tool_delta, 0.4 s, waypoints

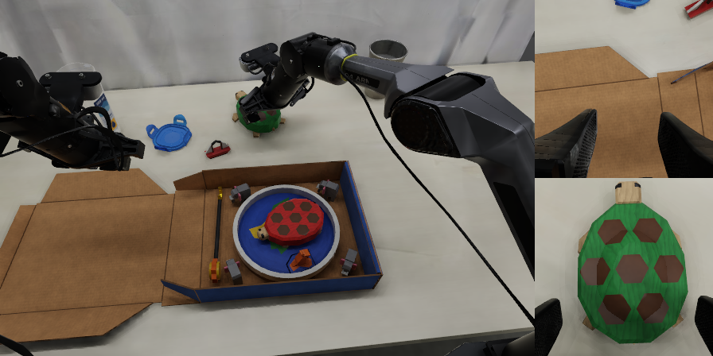R -11 488 593, -30 86 42, 81 0 58, 95. L -252 384 345, 3 92 40, 100 1 -8, 44. Camera 548, -1 78 63, 100 2 0

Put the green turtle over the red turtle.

R508502501499503500501 L500500500500500500501
